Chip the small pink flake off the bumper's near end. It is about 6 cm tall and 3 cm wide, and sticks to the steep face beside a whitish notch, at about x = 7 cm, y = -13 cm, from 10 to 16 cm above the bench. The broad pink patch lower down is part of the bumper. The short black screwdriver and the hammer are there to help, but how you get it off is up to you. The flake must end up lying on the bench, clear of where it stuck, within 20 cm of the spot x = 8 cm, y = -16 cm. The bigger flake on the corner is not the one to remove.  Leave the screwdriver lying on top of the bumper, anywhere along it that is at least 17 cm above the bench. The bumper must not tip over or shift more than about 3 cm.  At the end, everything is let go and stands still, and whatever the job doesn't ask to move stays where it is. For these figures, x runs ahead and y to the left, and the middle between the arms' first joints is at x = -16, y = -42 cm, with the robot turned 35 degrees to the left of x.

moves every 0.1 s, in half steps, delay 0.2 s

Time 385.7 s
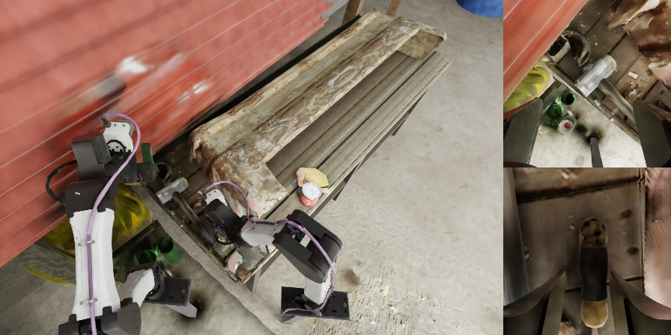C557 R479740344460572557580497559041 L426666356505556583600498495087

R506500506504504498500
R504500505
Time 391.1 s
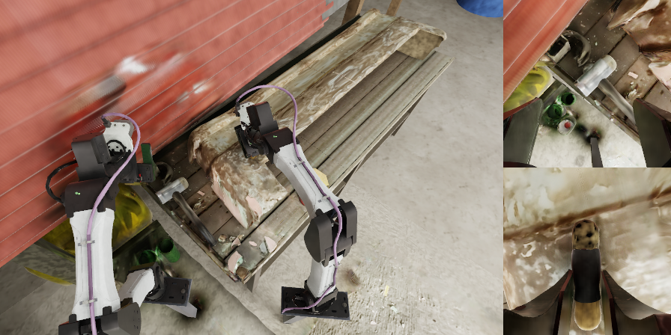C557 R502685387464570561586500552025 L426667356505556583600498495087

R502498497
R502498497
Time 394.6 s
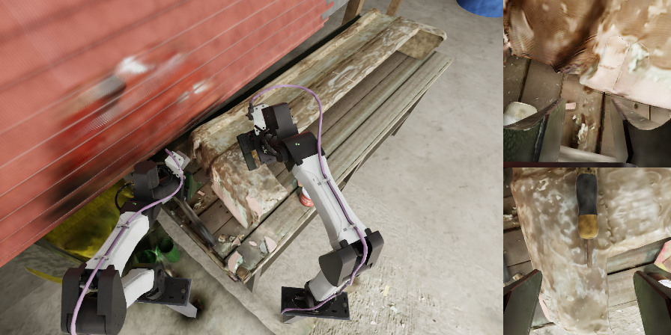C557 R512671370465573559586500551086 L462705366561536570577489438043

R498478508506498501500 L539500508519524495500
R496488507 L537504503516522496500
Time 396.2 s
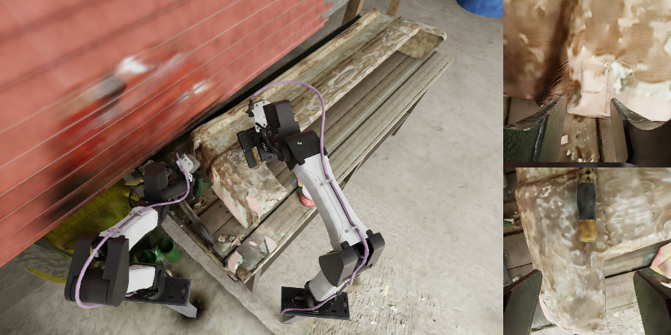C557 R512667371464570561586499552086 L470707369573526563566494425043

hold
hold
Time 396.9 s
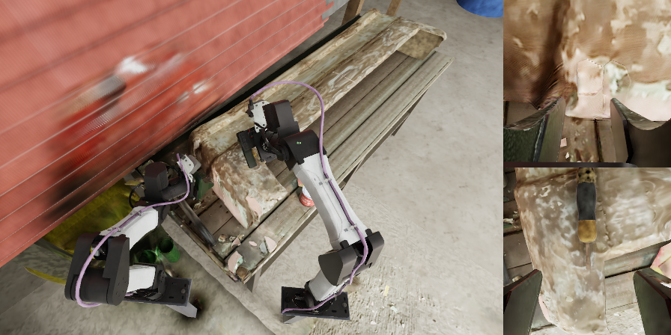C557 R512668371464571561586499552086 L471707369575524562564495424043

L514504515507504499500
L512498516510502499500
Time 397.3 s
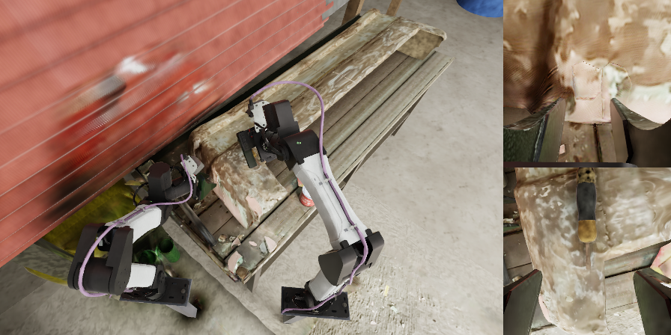C557 R512668371464571561586499552086 L473710370576524560562496422043

L513498514508502498500
L507498511507500499500
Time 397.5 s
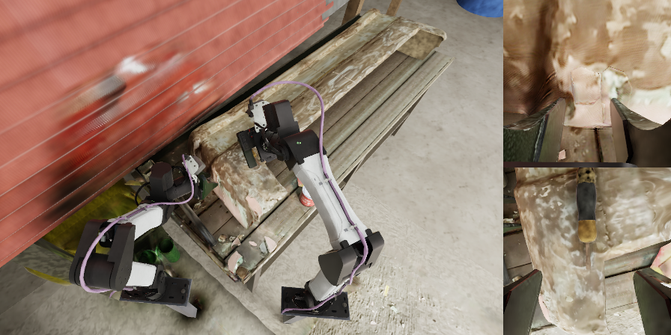C557 R512668371464571561586499552086 L475710371577522559561498421043

L502494508
L499492506
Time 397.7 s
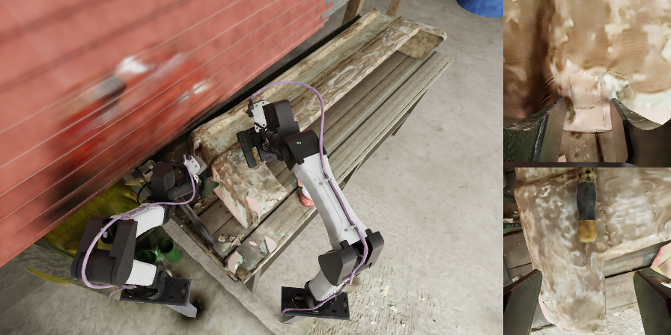C557 R512668371464571561586499552086 L476711372578521559561498420043

L499494506
L499494506
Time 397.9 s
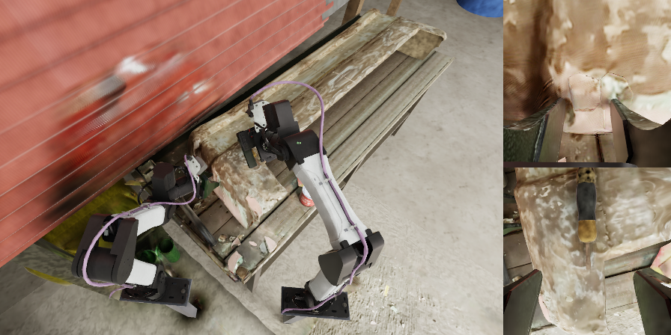C557 R512668371464571561586499552086 L476710372578521559560499420043

L499494506
L499494506
L499494506
L499494506
L499494506
L499494506
L499494506
L499494506
L500494504
L500494504
L500494504
L501494503
L501494503
L501494503
L501494503
L501494503501500498460
L501494503501500498460
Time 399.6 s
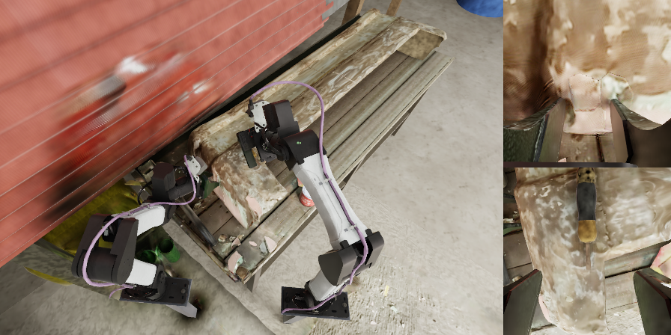C557 R512668371464571561586499552086 L476710372578521559561499420043

L499496502500500500474
L500496500501502498474
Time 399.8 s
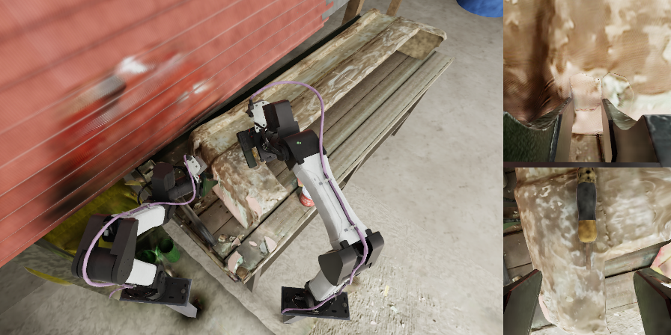C557 R512668371464571561586499552086 L476710372578521559561499421026

L500496500501502498474
L499496502
L499496502
L499496502
L499496502
L499496502
L499496502
L499496502
L499496502
L499496502
L490494494
L481490489
L475494479499500502490
L468496471497500505490
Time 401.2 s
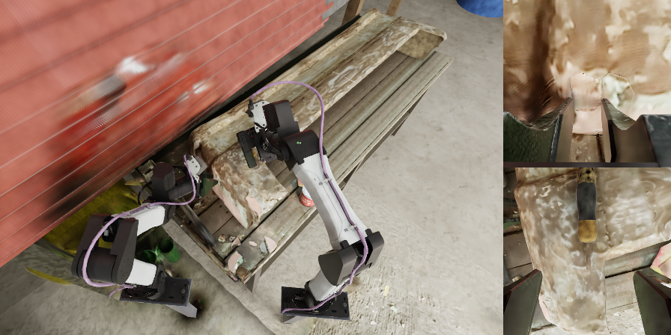C557 R512668371464571561586499552086 L476710372578521559561499421026

L465508464490496513490
L469528457480494519490
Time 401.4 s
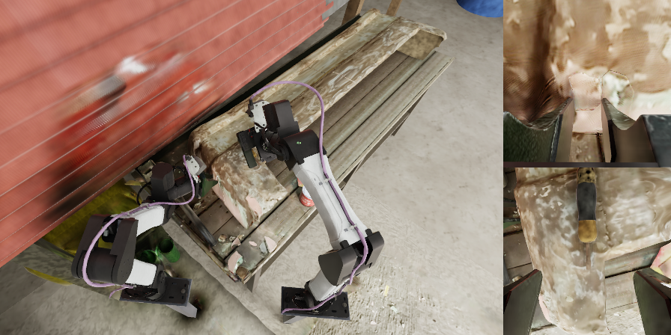C557 R512668371464571561586499552086 L475710372578520559561499421026

L476572445462492527490
L474598441449488533490
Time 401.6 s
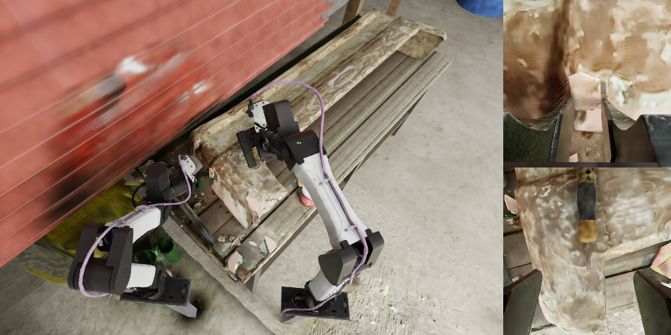C557 R512668371464571561586499552086 L472705371577518562562505422026

L475606440446484538490
L476604438444484542490
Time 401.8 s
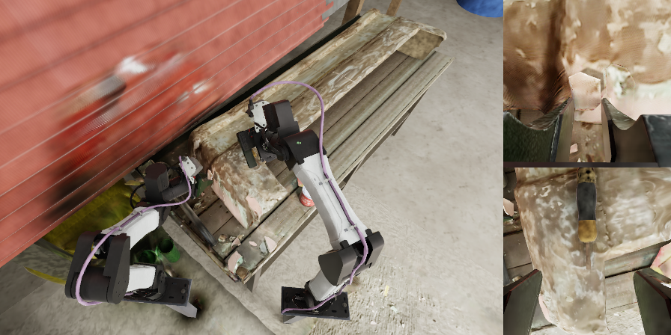C557 R512668371464571561586499552086 L471708370574525562564505423026

L473596439447484544490
L467590440450484543490
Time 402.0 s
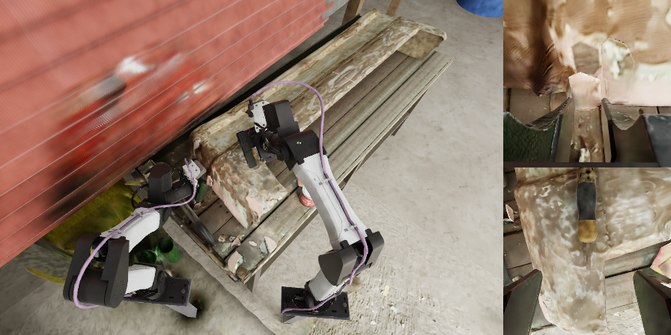C557 R512668371464571561586499552086 L470714367570537562566502425026

L468572447458486534490
L470570451463488529490
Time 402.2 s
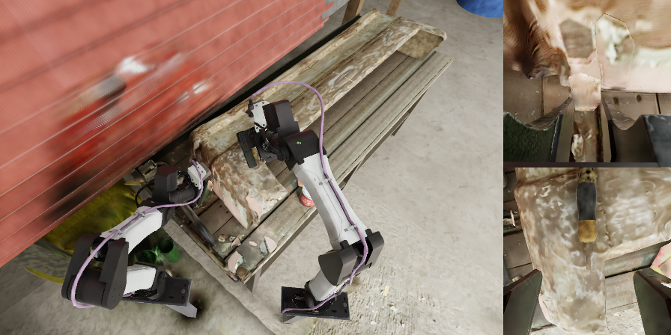C557 R512668371464571561586499552086 L470719365564548560568502427026

L474568453466490524490
L479568456467492522490
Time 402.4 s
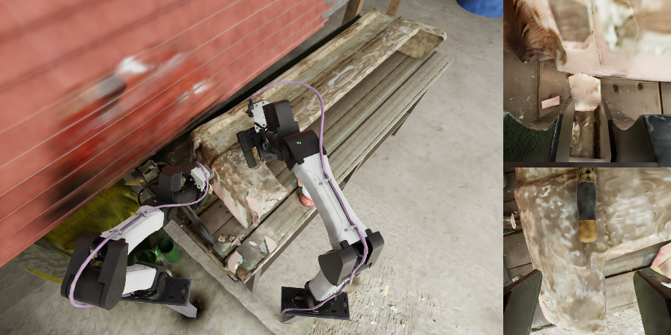C557 R512668371464571561586499552086 L469722363559555559570502429026

L481558457470494517490
L483552461473496515490
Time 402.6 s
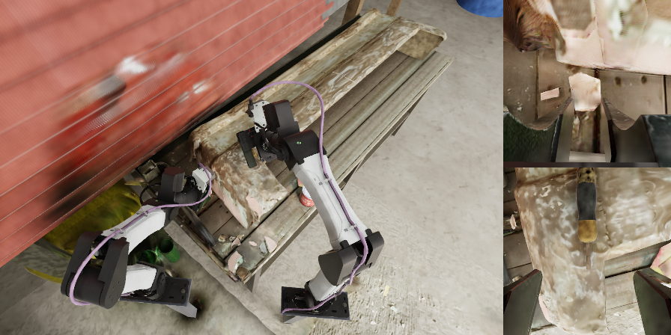C557 R512668371464571561586499552086 L468725362555560559572503430026

L486546464476498509490
L489548464476498509490
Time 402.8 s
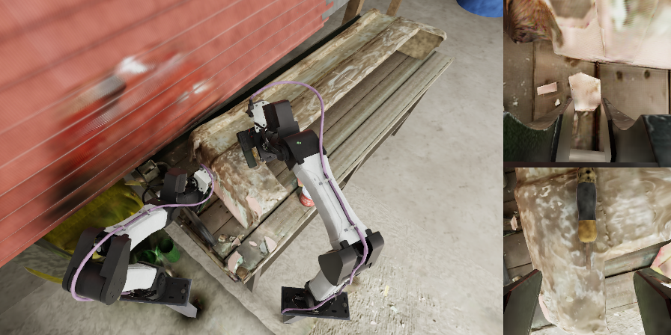C557 R512668371464571561586499552086 L467728362552563558572503431026

L489548464479498509490
L490546465480498507490
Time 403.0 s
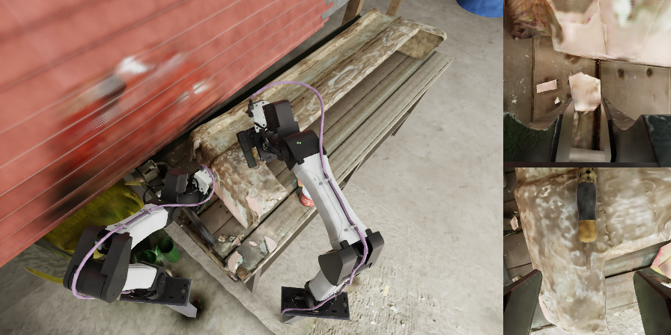C557 R512668371464571561586499552086 L467729361551564557573503431026

L491546467483500506490
L490544465483500506490
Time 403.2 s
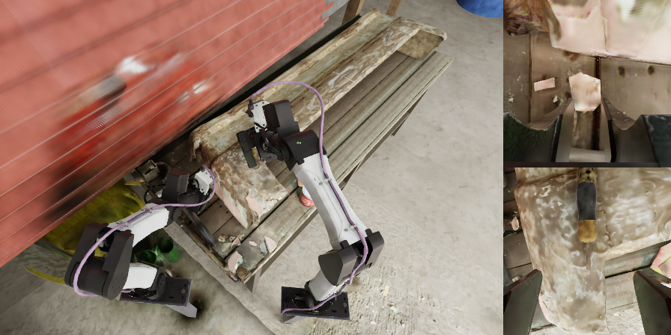C557 R512668371464571561586499552086 L467730361550565557573503432026

L490540462481500505490
L491538460481500505490
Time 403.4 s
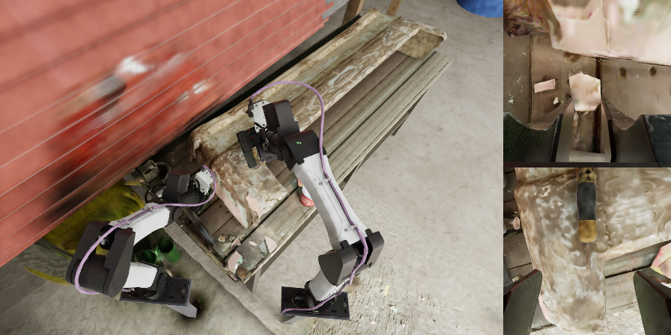C557 R512668371464571561586499552086 L467731362550565557573503432026

L489538459481500505490
L489538459481500505490
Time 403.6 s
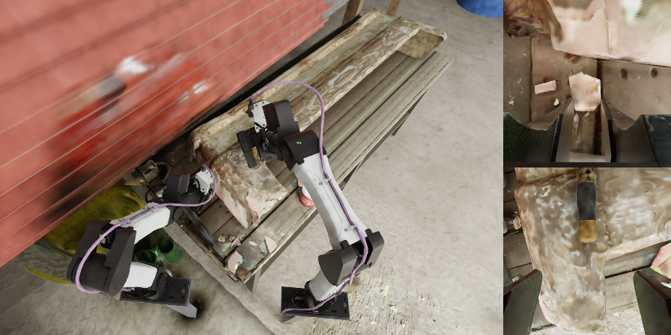C557 R512668371464571561586499552086 L467731362550565557573503432026

L489538459481500505490
L490534462481500505490
